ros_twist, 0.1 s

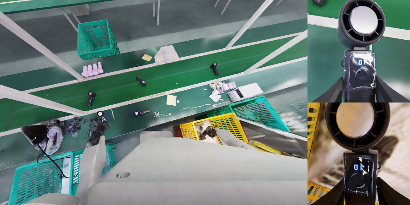R 165 -569 -135, 2 -4 -100, -82 -57 1, 40. L 247 477 167, 62 30 -73, 44 -90 0, 40. Base. Camera 162 58 918, 33 -1 -94, 0 -100 1

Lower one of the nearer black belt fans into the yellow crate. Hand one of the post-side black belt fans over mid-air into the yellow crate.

right_twist: {linear: {x: 0.032, y: 0.068, z: -0.041}, angular: {x: 0.19, y: -0.13, z: 0.03}}
right_gripper: {position: 0.000}
left_twist: {linear: {x: 0.000, y: 0.000, z: 0.000}, angular: {x: 0.00, y: 0.00, z: 0.00}}
left_gripper: {position: 0.000}
cmd_vel: {linear: {x: 0.000, y: 0.000}, angular: {z: 0.00}}
